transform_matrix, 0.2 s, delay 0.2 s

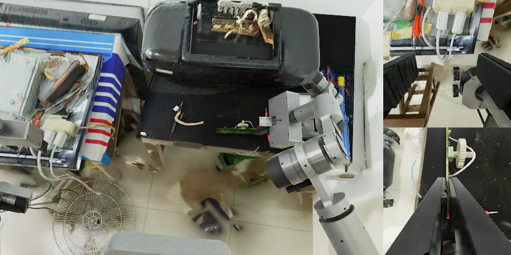R 489 -203 58, 0 44 -90, 100 7 3, 3. L 355 441 168, 1 -2 -100, -1 -100 2, 72. Camera 131 -26 1155, 30 3 -95, 9 -100 0
right matrix: -0.072 0.997 -0.001 0.489 0.895 0.065 0.442 -0.203 0.441 0.031 -0.897 0.058; gripper: 0.003
left matrix: 1.000 -0.007 0.007 0.355 -0.007 -1.000 -0.024 0.441 0.007 0.024 -1.000 0.168; gripper: 0.072

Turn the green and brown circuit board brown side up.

right matrix: -0.073 0.997 -0.002 0.492 0.896 0.066 0.438 -0.201 0.437 0.030 -0.899 0.068; gripper: 0.000
left matrix: 1.000 -0.008 0.007 0.355 -0.008 -1.000 -0.025 0.441 0.007 0.025 -1.000 0.168
